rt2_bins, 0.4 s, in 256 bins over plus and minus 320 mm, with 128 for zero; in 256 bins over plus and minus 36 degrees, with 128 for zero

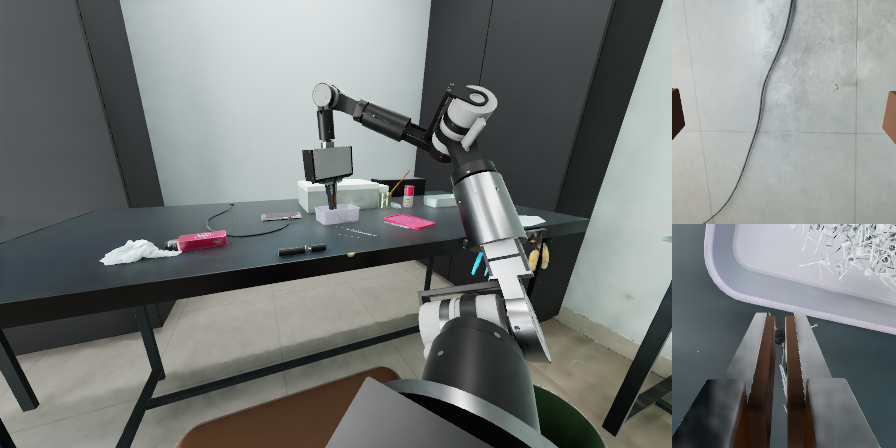R 481 -590 65, -3 -9 -100, -29 -95 9, 4. L 492 470 -85, 28 4 -96, -64 -74 -21, 74. Base. Head -56 17. Camera 96 -35 208, 53 -79 -29, -83 -56 0

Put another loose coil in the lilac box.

0 140 104 128 99 131 93 250 128 128 128 128 128 128 0 128 128 128 128 128
